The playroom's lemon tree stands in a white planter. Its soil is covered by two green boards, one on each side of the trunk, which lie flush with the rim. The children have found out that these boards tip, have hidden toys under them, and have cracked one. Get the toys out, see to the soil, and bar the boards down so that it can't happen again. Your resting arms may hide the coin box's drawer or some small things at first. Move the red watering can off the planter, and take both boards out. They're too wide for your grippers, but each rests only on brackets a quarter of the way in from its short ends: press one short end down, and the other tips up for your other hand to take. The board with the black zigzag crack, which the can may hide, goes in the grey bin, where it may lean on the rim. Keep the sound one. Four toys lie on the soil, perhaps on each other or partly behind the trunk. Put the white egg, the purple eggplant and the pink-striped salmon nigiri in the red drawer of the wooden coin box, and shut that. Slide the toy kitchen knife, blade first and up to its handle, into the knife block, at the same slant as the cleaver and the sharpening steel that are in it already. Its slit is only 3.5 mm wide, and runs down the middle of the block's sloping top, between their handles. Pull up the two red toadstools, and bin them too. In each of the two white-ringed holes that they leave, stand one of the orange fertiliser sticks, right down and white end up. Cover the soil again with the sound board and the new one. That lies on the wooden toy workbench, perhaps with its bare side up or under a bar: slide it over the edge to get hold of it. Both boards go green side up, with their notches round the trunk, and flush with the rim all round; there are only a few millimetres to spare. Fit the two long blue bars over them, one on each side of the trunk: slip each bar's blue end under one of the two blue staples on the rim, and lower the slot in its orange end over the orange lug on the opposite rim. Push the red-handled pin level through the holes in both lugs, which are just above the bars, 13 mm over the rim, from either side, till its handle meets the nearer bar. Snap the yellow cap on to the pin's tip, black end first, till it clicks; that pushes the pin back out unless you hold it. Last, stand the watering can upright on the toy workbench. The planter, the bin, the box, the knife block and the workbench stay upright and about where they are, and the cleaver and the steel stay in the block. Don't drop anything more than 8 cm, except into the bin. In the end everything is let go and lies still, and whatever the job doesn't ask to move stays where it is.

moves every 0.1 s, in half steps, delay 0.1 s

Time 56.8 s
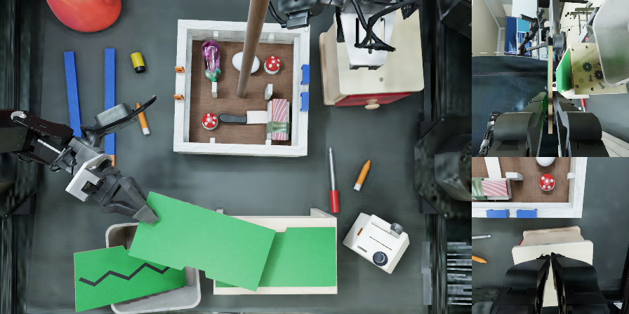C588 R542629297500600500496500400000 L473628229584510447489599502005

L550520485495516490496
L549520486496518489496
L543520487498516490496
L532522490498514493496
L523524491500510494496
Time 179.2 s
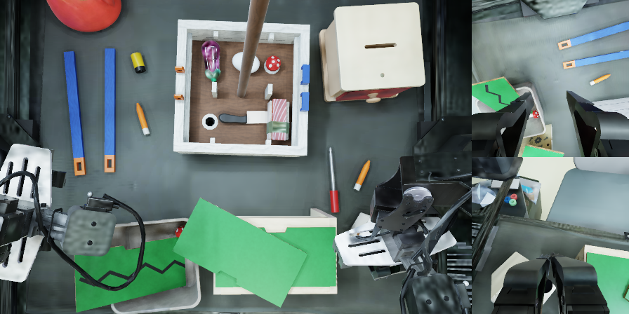C588 R557633206511570429599499515000 L437625237501600499516501599041

R509514502
R511514502
R511512502
R510512503
R509510502
R509510502
R509510502
R509510502
R509510502
R510510503
R509508502
R506506502
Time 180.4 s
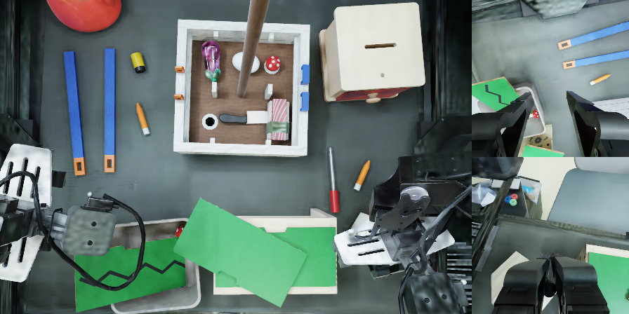C588 R558634206512570429599499515000 L437625237501600499516501599041

R504504501
R504504501
R504504501
R504504501
R504504501
R504504501
R502504501
R504504501
R502502501
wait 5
R499484502
R500464500
R502460504500492500500
R501462508500482503500
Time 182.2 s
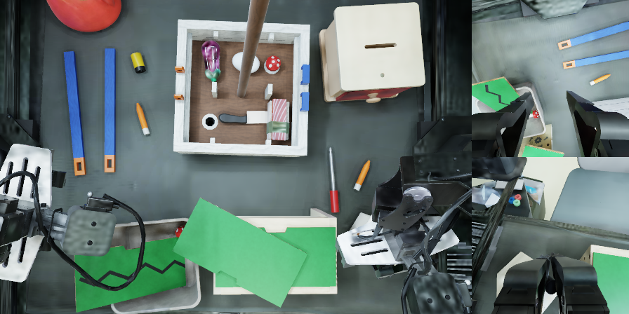C588 R559632206514570430599497517000 L437625237501600499516501599041

R505474515499472504500
R509486521500464503500
R512490523500460503500
R510492525499458502500
R510492525499460502500
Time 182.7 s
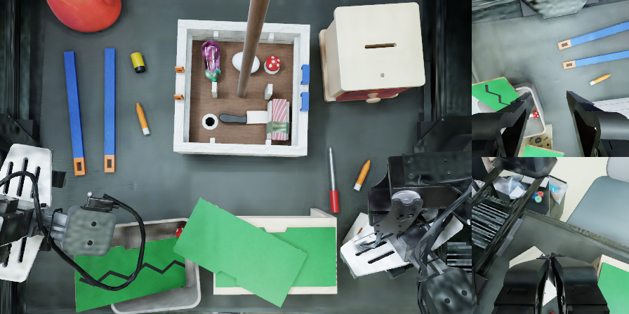C588 R563629210531570436591497542000 L437625237501600499516501599041

R510492525500460500500
R509492521502464501500
R507494519502468501500
R507494514500474503500
R505494512500476503500
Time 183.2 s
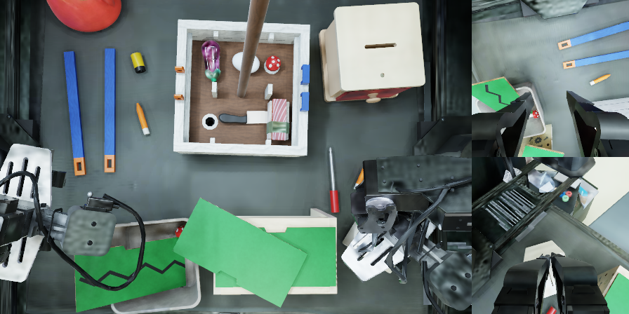C588 R566629215548569447576497565000 L437625237501600499516501599041

R503494508500480503500
R502494507502482501500
R502494507500486500500
R500492506499486502500
R499494504500488503500
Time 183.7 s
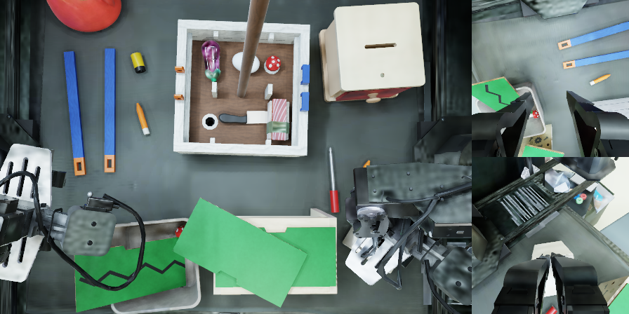C588 R567629217555569453567497574000 L437625237501600499516501599041

R497494503500490503500
R499494502500492503500
R497494503500494503500
R499494502500494503500
R497494500500494503500
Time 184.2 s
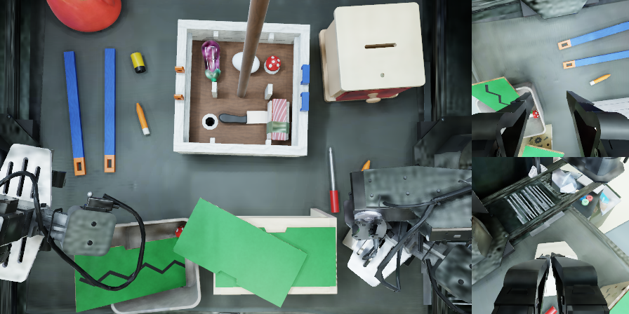C588 R568629218558569457562497578000 L437625237501600499516501599041

R497494500499494502500
R496494502500494503500
R496494502
R497494500500494503500
R497494500
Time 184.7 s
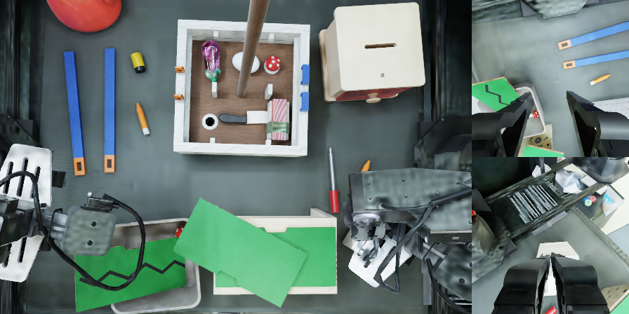C588 R568629219559569458560497580000 L437625237501600499516501599041

R496494499
R496494499
R496494499
R496494499
R496494499
R496494499
R496496499
R497496500
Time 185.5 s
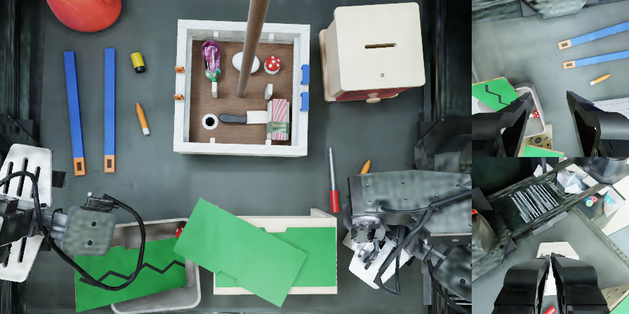C588 R568629219559570459559497581000 L437625237501600499516501599041

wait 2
R500502500
R500506500
R500508500
R500510500
R502512501
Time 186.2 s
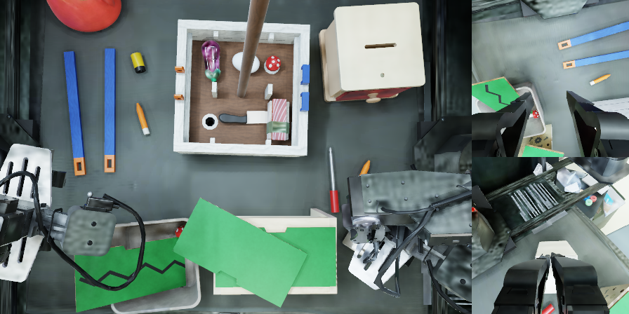C588 R567629219558570460558498581000 L437625237501600499516501599041

R503514500
R504514501
R506516500
R507516501
R507516501
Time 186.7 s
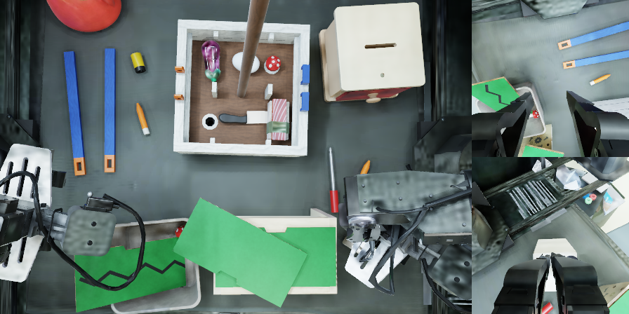C588 R567631219558571459558499581000 L437625237501600499516501599041

R507514501
R507516501
R507516501
R507516501
R507512501
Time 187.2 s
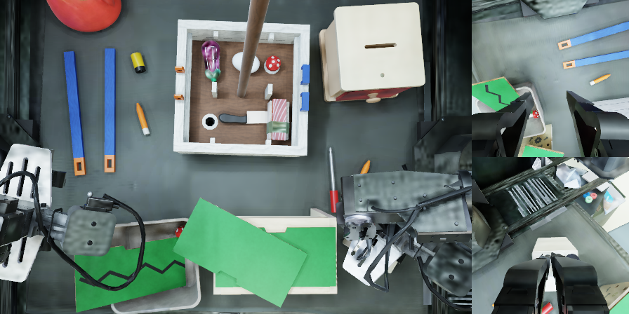C588 R566633219558571459558499581000 L437625237501600499516501599041

R509508502
R507506501
R507506501
R507506501
R507506501
R507506501
R507506501
R506504500
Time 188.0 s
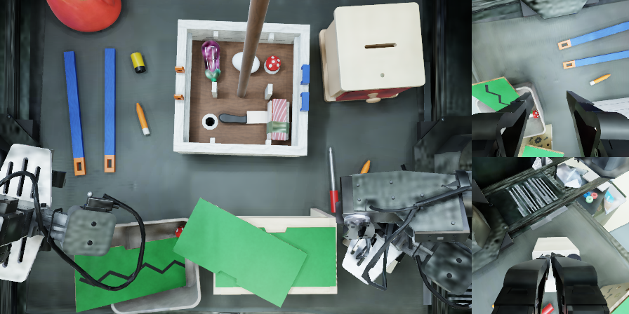C588 R567634219558570460558498581000 L437625237501600499516501599041

R504502501
hold
hold
hold
R501482498
R500462500
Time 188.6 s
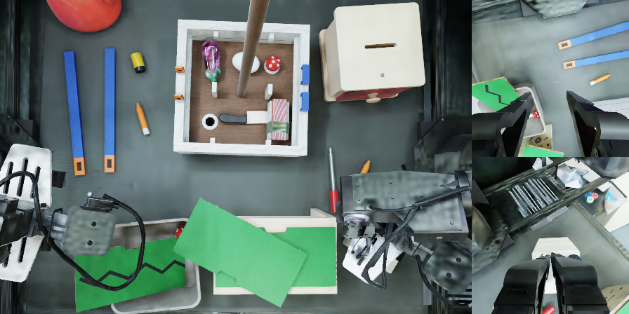C588 R568634219559570460558498581000 L437625237501600499516501599041

R488462487
R475470474
R471484470
R472492471
R474494475
